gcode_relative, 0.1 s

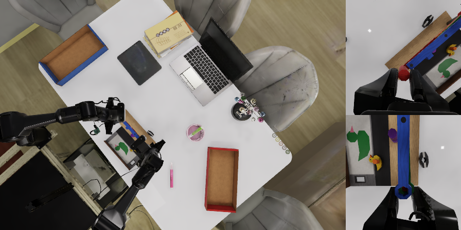R 396 -133 77, -3 22 -97, 100 4 -2, 19. L 384 75 117, 19 -19 -96, -67 -74 2, 18. Camera 533 -142 1063, 6 7 -100, 77 -64 0

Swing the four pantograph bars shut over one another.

T1 G91 G1 X0.0 Y-0.1 Z-0.5 A0.0 B0.0 C0.0 S12.5
T2 G91 G1 X0.0 Y0.0 Z0.0 A0.0 B0.0 C0.0 S0.0
